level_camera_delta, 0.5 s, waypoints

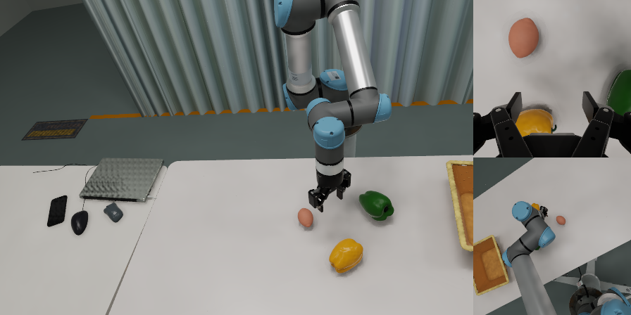R 107 910 654, -1 100 -3, 86 3 51, 76. Camera 1039, -15 70 70, 98 20 0

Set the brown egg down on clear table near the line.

R421549526503545497501
